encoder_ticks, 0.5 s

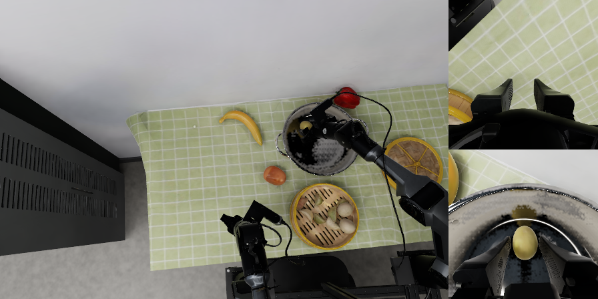R joints 31 141 -117 -3 42 7, 512 11 31, 41 24 -88, 51 -86 0, 51. L joints 5 63 -39 -2 65 40, 175 299 131, 9 1 -100, 60 80 6, 29. Camera 179 356 1058, 26 -3 -97, -9 -100 0
2400,3651,712,2013,2523,2125,51,2101,2764,1601,2026,2790,2500,29

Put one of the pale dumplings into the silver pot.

2400,3480,852,2015,2506,2125,41,2101,2764,1601,2026,2790,2500,30
